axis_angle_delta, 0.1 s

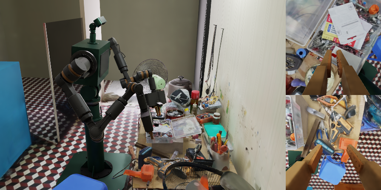R 436 -438 217, 26 3 -97, 12 -99 0, 39. L 459 -91 191, 25 -35 -90, -80 -60 1, 7. Camera 525 -1776 939, -10 93 -34, 99 10 0

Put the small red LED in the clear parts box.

right position: 0.0 0.0 0.0; rotation: -0.76 -0.56 0.33 0.1; gripper: 3.9
left position: -0.4 -5.7 0.2; rotation: -0.66 -0.46 -0.60 7.7; gripper: 0.3
